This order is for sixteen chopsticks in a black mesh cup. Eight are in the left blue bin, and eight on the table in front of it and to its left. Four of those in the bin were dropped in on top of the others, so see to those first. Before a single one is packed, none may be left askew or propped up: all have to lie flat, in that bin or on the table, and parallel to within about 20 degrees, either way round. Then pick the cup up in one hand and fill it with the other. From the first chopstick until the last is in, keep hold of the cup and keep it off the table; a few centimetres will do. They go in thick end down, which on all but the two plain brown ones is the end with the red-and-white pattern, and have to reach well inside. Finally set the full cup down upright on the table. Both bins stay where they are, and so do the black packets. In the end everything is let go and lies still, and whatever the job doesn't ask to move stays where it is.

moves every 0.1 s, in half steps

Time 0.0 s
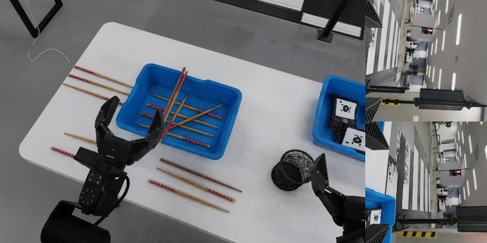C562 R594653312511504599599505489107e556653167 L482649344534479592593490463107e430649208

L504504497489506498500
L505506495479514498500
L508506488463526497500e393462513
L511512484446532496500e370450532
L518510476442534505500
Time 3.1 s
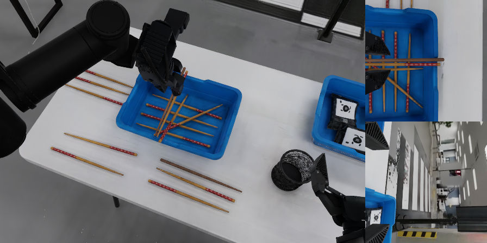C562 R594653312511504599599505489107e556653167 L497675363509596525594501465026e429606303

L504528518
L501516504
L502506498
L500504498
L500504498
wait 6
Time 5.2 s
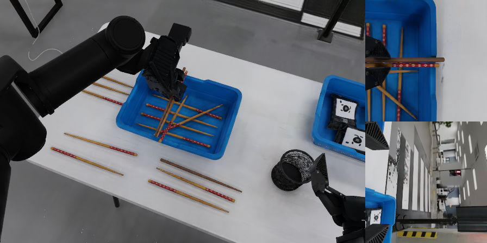C562 R594653312511504599599505489107e556653167 L499690367508597525594501465016e436610303

L500498502500500500484
L500498502500500500487
L500500500500500500487
L500500500500500500487
L498476500500496500490
L496452501500492500490
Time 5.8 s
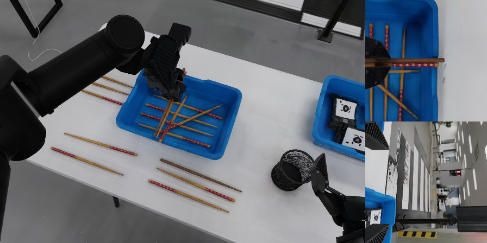C562 R594653312511504599599505489107e556653167 L498687366507597524594501467014e433610303

L449448500502468498490
L401456493502442498490
L360490483500430500490
L363506476500430500490
L358514473498430500490
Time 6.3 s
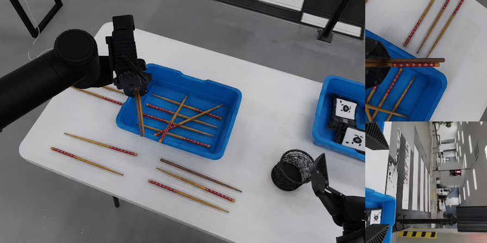C562 R594653312511504599599505489107e556653167 L470681364494597525597500523014e412610293

L360512473500430500490
L356512475500428502490
L358512475498428500490
L356510475498428500490e448460463
L357508477500428502490e455460470
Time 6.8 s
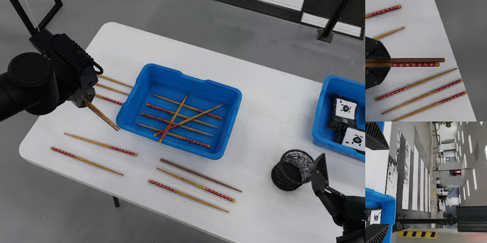C562 R594653312511504599599505489107e556653167 L433684358480597516561500579014e396605282

L393554483500442502490
L432600487500456500490
L471610485496474501490
L490596490496488501490
L499558496
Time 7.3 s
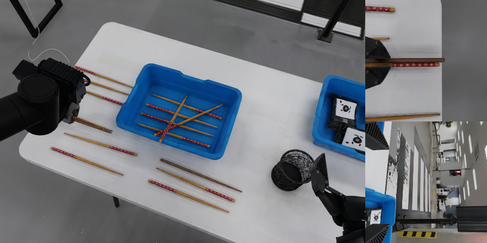C562 R594653312511504599599505489107e556653167 L421705356476597509537500593014e398611281

L495530497
L498510502500500500514
L502504500500500500508
L500500500500500500506
hold
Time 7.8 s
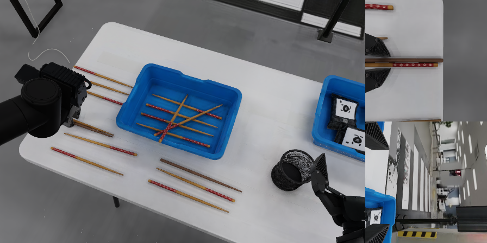C562 R594653312511504599599505489107e556653167 L420707356476597509536500593022e399612281

hold
hold
L500478500
L500454500500502500500
L503408504500508500495
L509372506500512500495
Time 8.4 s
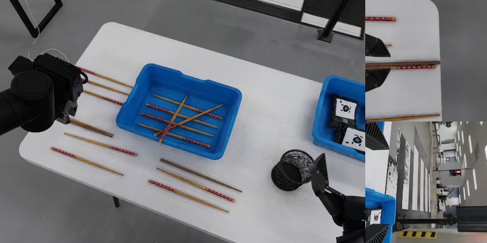C562 R594653312511504599599505489107e556653167 L420695355476597507540503592020e396608281

L559394509499534506500
L609434505494554513500
L644472494491564514500
L645482500491568514500
L641484501488570511500
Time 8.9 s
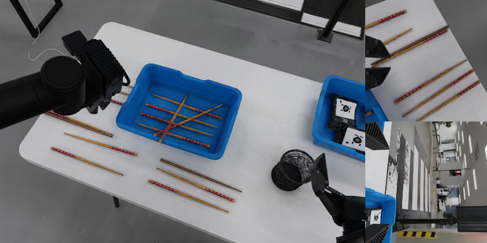C562 R594653312511504599599505489107e556653167 L446684354470595513575515564017e402605289

L637480503489568504500
L635482504484566493500
L636486499481564485500
L631484503480562482500
L630486499475562478500e597470548
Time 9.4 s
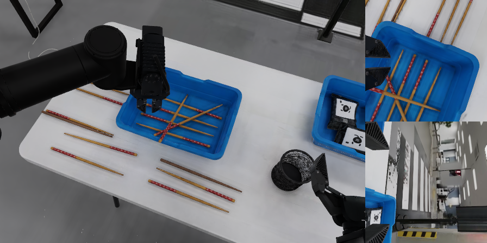C562 R594653312511504599599505489107e556653167 L482681352487598511599513504017e421603301

L601496504478554482500e596468542
L567504511486548489500
L532516508493532495500
L509520506498518498500
L499512504498508500500
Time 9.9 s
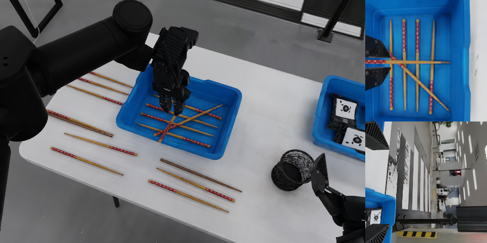C562 R594653312511504599599505489107e556653167 L499684352500600500594500465017e441600308

hold
L501496504
L499496504
hold
hold
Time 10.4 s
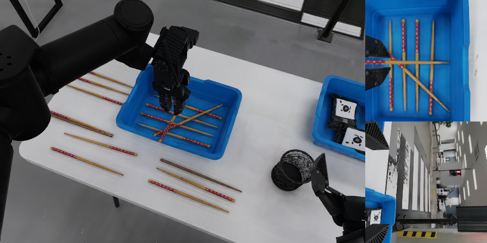C562 R594653312511504599599505489107e556653167 L499684352499600500594501465017e442600308

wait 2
L500518500
L500534500
L499546496
L499550496
L499544496
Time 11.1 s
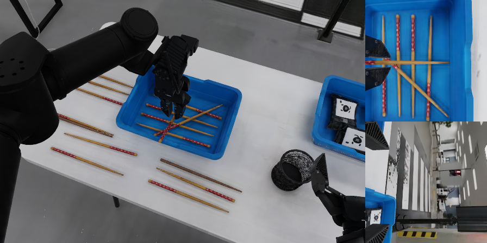C562 R594653312511504599599505489107e556653167 L499693353499600501593501465017e445602307

L497534496
L498522498
L499516496
L499510496500500500483
L500506498500500500483
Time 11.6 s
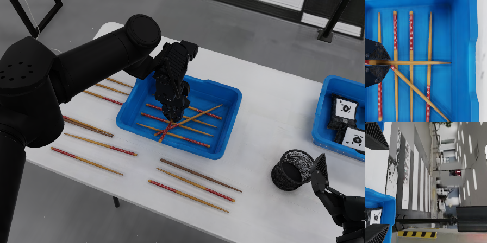C562 R594653312511504599599505489107e556653167 L499696353499600501593501465010e447604307

L500504498500500498491
L500502498500500498494
L500502498500500500494
L500504498498500500494
hold
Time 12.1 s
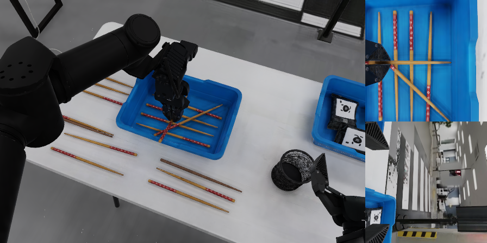C562 R594653312511504599599505489107e556653167 L499697353500600500593500465007e447604307

hold
hold
hold
L496480493
L495458485
L496414491502498500494
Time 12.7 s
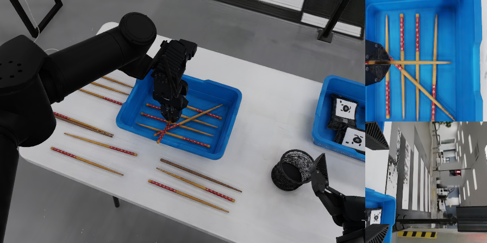C562 R594653312511504599599505489107e556653167 L497691350498600499594501465007e442602307

L502376498
L501358506505494497494
L495358507506492499494
L451414522511468502494
L412468538517442505494e403466474
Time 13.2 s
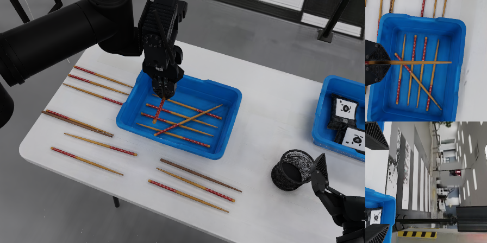C562 R594653312511504599599505489107e556653167 L491663353497600504599503484007e428592306

L381504538516432507494e399478465
L387512535516434507494
L388518532516434507494
L388522530516434507494
L388522530516434507494
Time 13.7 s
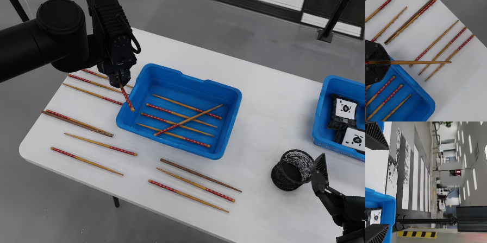C562 R594653312511504599599505489107e556653167 L461666363484598514588507547007e409591298

L388524530516434507494
L388524530514434507494
L388524530514432507494
L407562527514442507494
L428600518511454506494
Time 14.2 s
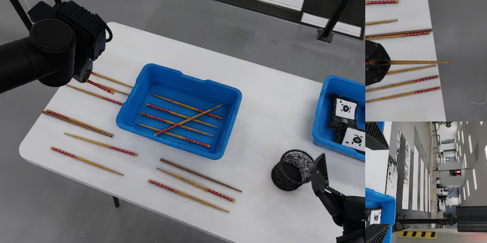C562 R594653312511504599599505489107e556653167 L434677372470594515547501588007e407595295

L466630503503472505494
L485638497501484504494
L496618493500492502494
L492592491498494502494
L495554497
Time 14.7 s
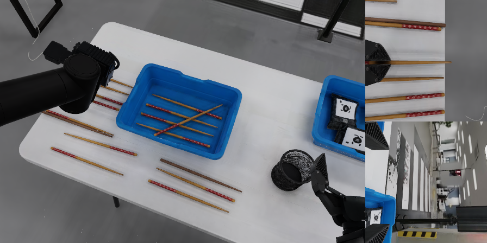C562 R594653312511504599599505489107e556653167 L431703373467593513536500593007e416606298

L499530496
L498512500500500500514
L498506500500500500510e499512494
L500502500500500500508e497510495
hold
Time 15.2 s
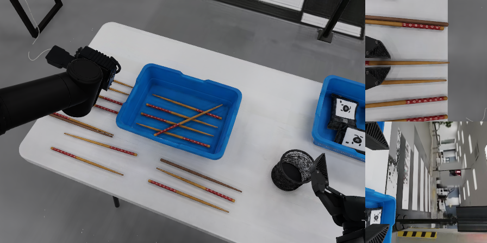C562 R594653312511504599599505489107e556653167 L431707372466593512536501593016e418609297

hold
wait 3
L500476502
L500454500500504500500
L501408506502508500500
L503376504502512500500
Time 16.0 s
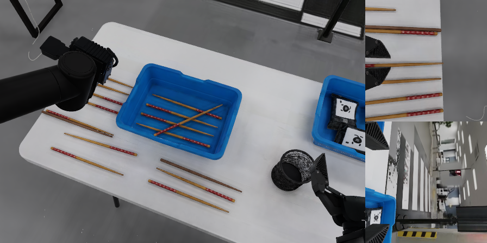C562 R594653312511504599599505489107e556653167 L431695371466593513540502592017e413604296

L538394498501534504500
L571426488499556506500
L593464473496566509500
L589480474496566511500
L596490471494570509500
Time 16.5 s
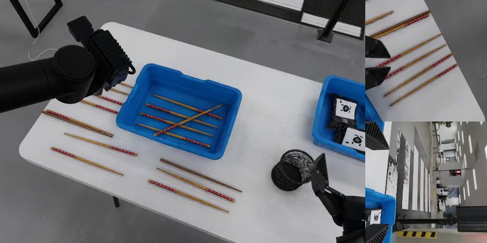C562 R594653312511504599599505489107e556653167 L450681367470591528580509559017e408597296

L597490473496570509500
L595488473496568511500
L596490471496568511500
L599488474496568509500
L597488473496568509500
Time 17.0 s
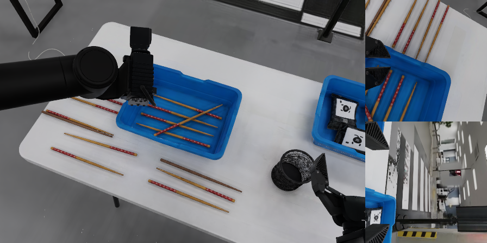C562 R594653312511504599599505489107e556653167 L475679359483591539598519498017e414595300

L595486477498568509500
L593488475496568511500
L593488475496568511500
L595486477498568511500
L587506485498568511500
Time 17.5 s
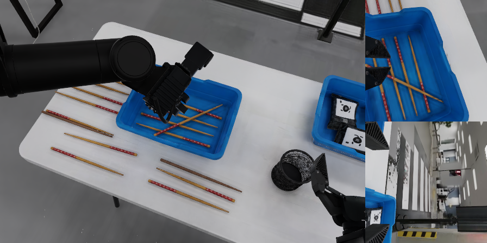C562 R594653312511504599599505489107e556653167 L501677352502591541575526439017e427591306

L581528488496568511500
L547562501496552511500
L525584511497538507500e541538502
L502574508497522505500e520538498
L500552498496510503500
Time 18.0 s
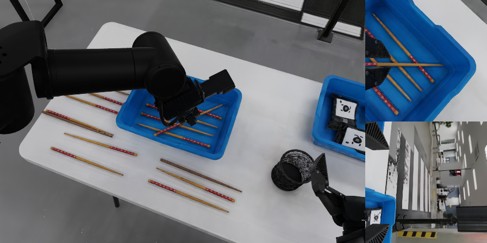C562 R594653312511504599599505489107e556653167 L510691353511593536545528415017e439595308

L503522504
L500510498
hold
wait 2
L501518504
L502532510
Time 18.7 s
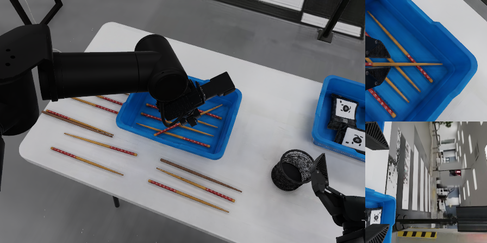C562 R594653312511504599599505489107e556653167 L511695354511593536543528414017e440596308

L502542510
L502544512
L502536510
L500528508
L501518506
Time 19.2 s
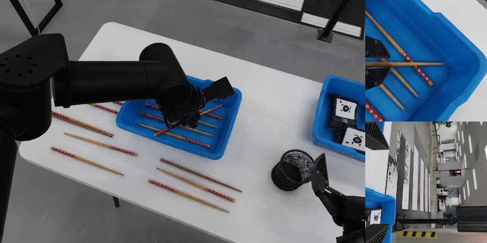C562 R594653312511504599599505489107e556653167 L512704357511593536543528414017e445600308

L500514502
L500508502500498500484
L500506500500498500484
L500502500500500500491
L500502498500500500495
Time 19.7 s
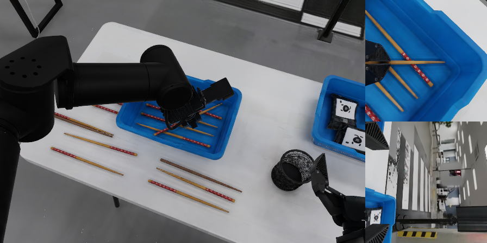C562 R594653312511504599599505489107e556653167 L512705358511593536544528415006e445601308

L500502498500500500495
L500502498500500500495
hold
hold
L499478496
L498456492
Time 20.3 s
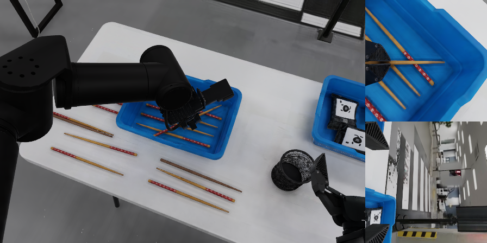C562 R594653312511504599599505489107e556653167 L511704356510593535544527414006e444600308

L500404502502498498495
L503366505502494498495
L495350515505486495495
L484356513505480495495
L440414518503456493495e441494489
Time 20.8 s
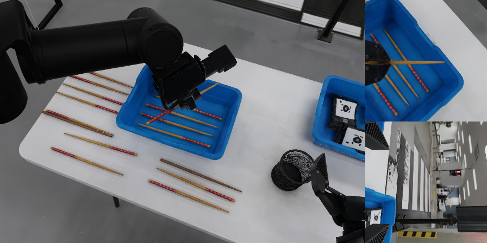C562 R594653312511504599599505489107e556653167 L508676355507593536553527419006e437589309

L412466521504436489495e420522477
L388506512500428488495
L394504509500430488495
L394500511500430488495
L394500511502430489495
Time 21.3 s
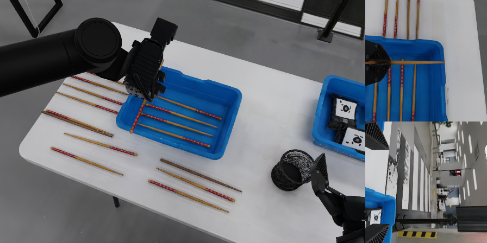C562 R594653312511504599599505489107e556653167 L483672360493592538593520468006e416593302

L394500509502430489495
L396500508500430490495
L394500511500428490495
L394500511502430489495
L394500509502430489495
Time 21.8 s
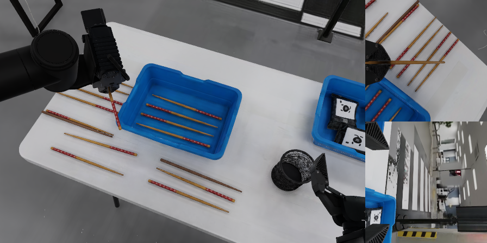C562 R594653312511504599599505489107e556653167 L452673363479594528591509540006e402594292

L394498509500428490495
L396498510500430490495
L393498513502428489495
L408538510502434489495
L424578509500442492495
